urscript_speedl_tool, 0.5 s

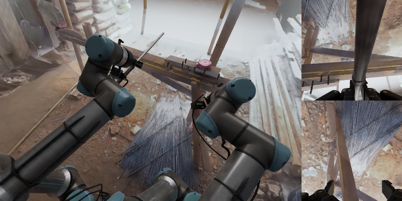R 267 554 461, 1 87 50, -100 1 0, 87. L -69 414 630, 26 64 72, -89 -12 43, 15. Camera 1284, 1 74 67, 100 -2 0

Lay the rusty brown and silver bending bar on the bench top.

speedl(in_tool([0.000, 0.000, 0.000, 0.00, 0.00, 0.00]), a=5) # right
rq_move(1) # right
speedl(in_tool([-0.136, 0.062, 0.202, -0.40, 0.12, -0.49]), a=5) # left
rq_move(255) # left
